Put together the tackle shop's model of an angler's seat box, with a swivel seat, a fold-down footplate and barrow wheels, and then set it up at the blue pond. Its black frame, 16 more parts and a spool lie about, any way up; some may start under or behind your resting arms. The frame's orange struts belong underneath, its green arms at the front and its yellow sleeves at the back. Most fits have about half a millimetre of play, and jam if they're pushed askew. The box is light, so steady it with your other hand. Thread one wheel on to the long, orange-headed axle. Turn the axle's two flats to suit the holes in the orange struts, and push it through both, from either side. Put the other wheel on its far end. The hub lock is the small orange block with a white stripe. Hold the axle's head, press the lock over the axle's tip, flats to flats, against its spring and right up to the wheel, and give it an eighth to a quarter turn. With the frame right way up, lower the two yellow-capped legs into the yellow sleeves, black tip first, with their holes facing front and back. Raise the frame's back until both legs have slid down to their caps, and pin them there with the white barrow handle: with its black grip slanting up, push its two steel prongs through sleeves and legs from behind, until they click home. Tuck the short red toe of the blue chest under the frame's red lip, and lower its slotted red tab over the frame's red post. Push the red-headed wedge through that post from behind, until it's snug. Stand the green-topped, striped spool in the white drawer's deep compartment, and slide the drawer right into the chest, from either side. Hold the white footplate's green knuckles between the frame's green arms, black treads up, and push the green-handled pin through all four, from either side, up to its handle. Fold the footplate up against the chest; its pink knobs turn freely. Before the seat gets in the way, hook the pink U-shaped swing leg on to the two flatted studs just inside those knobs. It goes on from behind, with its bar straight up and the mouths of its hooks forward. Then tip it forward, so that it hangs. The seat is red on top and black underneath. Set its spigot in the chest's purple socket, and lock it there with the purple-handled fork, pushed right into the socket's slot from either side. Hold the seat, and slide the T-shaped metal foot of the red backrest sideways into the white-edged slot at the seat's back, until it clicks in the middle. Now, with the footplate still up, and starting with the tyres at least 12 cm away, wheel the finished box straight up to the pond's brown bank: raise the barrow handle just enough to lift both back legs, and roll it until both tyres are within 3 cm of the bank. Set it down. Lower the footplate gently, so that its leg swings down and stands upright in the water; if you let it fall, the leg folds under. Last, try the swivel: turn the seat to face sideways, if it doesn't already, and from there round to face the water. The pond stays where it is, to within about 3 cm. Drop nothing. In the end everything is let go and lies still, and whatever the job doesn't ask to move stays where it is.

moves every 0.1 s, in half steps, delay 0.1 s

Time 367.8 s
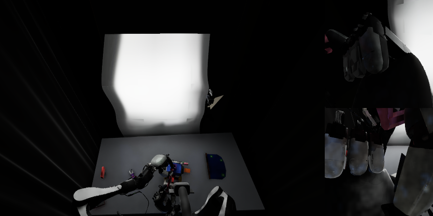C546 R504753330523446581596500472012 L511746353595517476526490596013

hold
hold
L479488506
L460474511
L447468517
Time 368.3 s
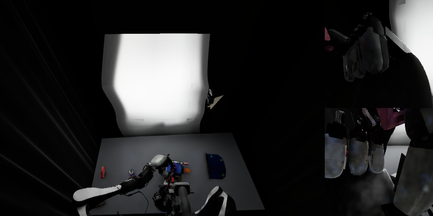C546 R504753330523446581596500472012 L511745352595515474528491596013

L442466520504498505500
L462482513504498505500
L482494506
L494500502
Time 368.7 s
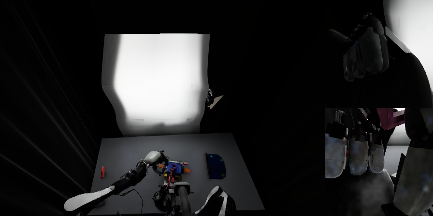C546 R505753330523446581596500472012 L502739355595517476526489596013

hold
hold
hold
R501478502503502495492 L489522519492494493507
R504456505507504489492 L477542539486488486507
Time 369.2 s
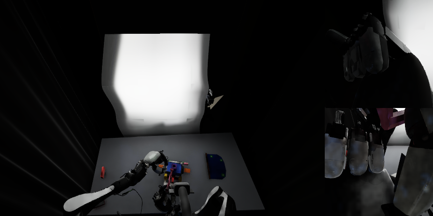C546 R505753330523445580596499472012 L502739355596515476526490596013

R507448505507504489492 L471550544489488489506
R510458510510506487492 L472550545491490489508
R513470510511508481492 L474550548490492485508
R513478513512508480492 L473552547492494486507
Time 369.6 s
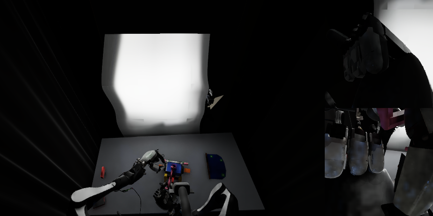C546 R506745331521438576594492467012 L497747363599501483517498599016

R516482513512506480492 L472552548494496487509
R517484515514508479492 L473552550495498484508
R517486512511508479492 L473552547496500485507
R518486514511508479492 L475554545496502485509
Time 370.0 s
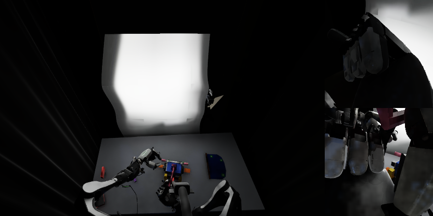C546 R508742333515429569590481461012 L491756373598488487513503599020

R518486514513508477492 L473556547495504484508
R516488513514508479492 L477554541497504487507
R520486515514508476492 L502550529499506493506
R521484517516510469492 L528542519501506494505
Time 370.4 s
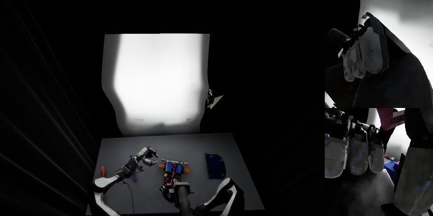C546 R511740335509422562585474455012 L485764381596477487514505599023

R525482519518512468492 L529526508500504497505
R526482520518512468492 L519512498500502497505
R525480519518510468492 L507502499502500499505
R526480517520510467492
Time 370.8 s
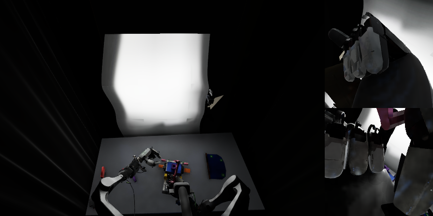C546 R514736338494414551573462443012 L490770382595474484518505598024

R528480519520510467492
R526480520518512468492
R525480519517512466492
R525480519518510468492
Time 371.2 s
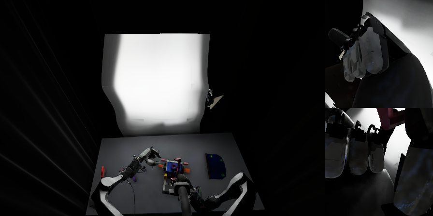C546 R518734341477412541558454433012 L490770382595474484517505598024

R525478519520510467492
R526478520520512467492
R525476519518512468492
R525476519518510468492
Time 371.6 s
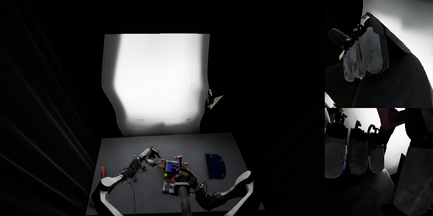C546 R522731344459414532542451423012 L490770382595474484517504598024

R526478517518510468492
R526478517520512467492
R525476519521512468492
R525474519519512470492
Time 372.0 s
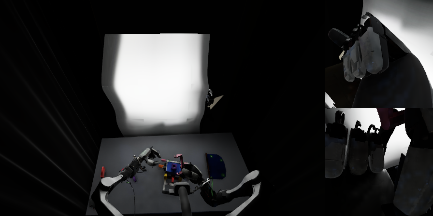C546 R527728347442422525525454415012 L490770382595474485517504598024

R525476521519514470492
R526476523519514470492
R524478527519514470492
R522478531519514470492
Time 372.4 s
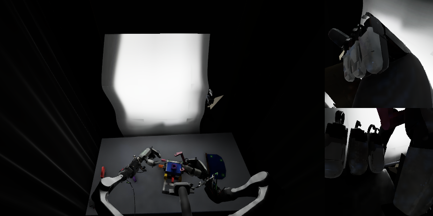C546 R531725351428434521508462408012 L490770382595474485517504598024

R520484538520514471492
R516486543523514471492
R503502552520514471492
R491512556518514471492
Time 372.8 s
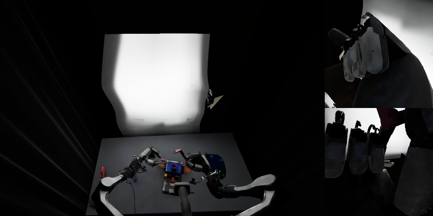C546 R533723358417449520492476403012 L490770382595474485517504598024

R475524555512512470492
R460532549509508470492
R452538543506504469492
R451540541505502471492
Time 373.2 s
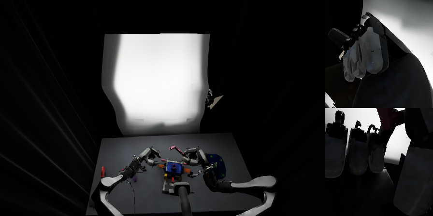C546 R530728367409467523480488403012 L490770382595474485517504598024

R454542536502502470492
R458544531501500469492
R465548517500498467492
R473550508497498467492
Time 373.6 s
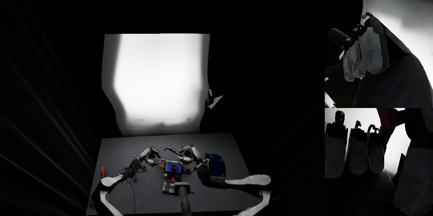C546 R523739375403494525475498403012 L490770382595474485517504598024

R485548491494498467492
R494544479492496468492
R502540470492494468492
R508538468494492467492
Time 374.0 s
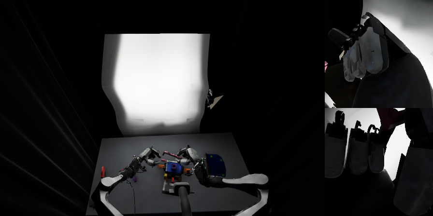C546 R522749375405520524475501403012 L490770382595474485517504598024

R509536473494492469492
R508532478495494474492
R505526483495494481492
R501520492497496490492
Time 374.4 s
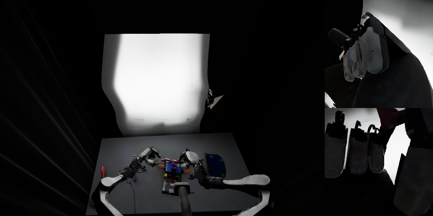C546 R524757370411542519480503402012 L490770382595474485517504598024

R500518500
R500518503
R500520503
R501518504
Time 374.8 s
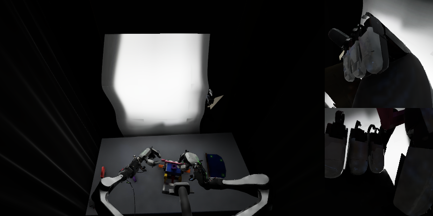C546 R524760369412544517482502402012 L490770382595474485517504598024

R504518505500500497492
R501516504
R500512503
R498506501
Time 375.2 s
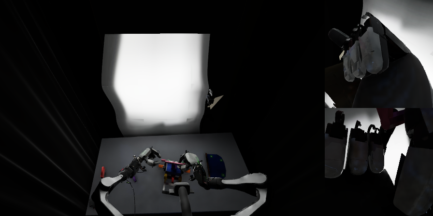C546 R525763370413545517482502402012 L490770382595474485517504598024

hold
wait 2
L512502499
R498500501497498500492 L520504497
R500500503 L525504496
